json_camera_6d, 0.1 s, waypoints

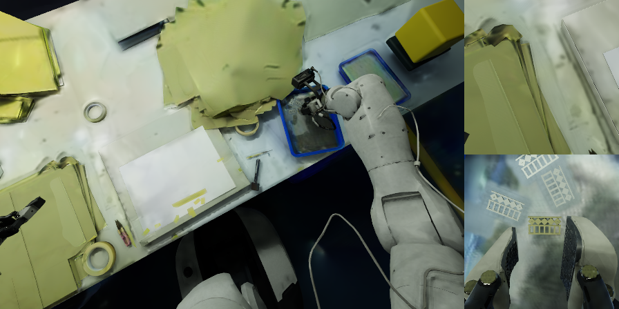R 275 -181 710, -21 -13 97, 83 -55 10, 32. L -531 113 451, -9 -67 74, 99 -11 2, 120. Camera 713, 0 -18 -98
{"right": {"position": [0.275, -0.181, 0.710], "rotation": [-0.519, -0.825, -0.224, 0.830, -0.549, 0.100], "gripper": 0.032}, "left": {"position": [-0.531, 0.113, 0.451], "rotation": [-0.074, -0.734, -0.675, 0.993, -0.115, 0.016], "gripper": 0.120}}

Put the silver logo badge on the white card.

{"right": {"position": [0.277, -0.179, 0.718], "rotation": [-0.519, -0.825, -0.222, 0.830, -0.549, 0.101], "gripper": 0.032}, "left": {"position": [-0.531, 0.113, 0.451], "rotation": [-0.074, -0.734, -0.675, 0.993, -0.115, 0.016], "gripper": 0.120}}
